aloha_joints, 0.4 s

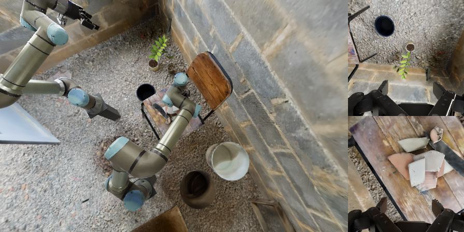R joints 115 -52 72 -110 -90 -30, 608 38 550, 0 0 -100, -82 57 0, 87. L joints 109 -114 106 -110 -100 17, 373 610 873, 49 0 -87, -2 100 -1, 87. Camera 387 -241 1620, 10 16 -98, 84 -54 -1
[1.905, -1.990, 1.842, -1.917, -1.740, 0.290, 0.99, 2.003, -0.916, 1.254, -1.926, -1.579, -0.518, 1.00]

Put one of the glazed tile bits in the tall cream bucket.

[1.905, -1.990, 1.842, -1.917, -1.740, 0.290, 1.00, 1.936, -0.975, 1.441, -1.997, -1.444, -0.576, 1.00]
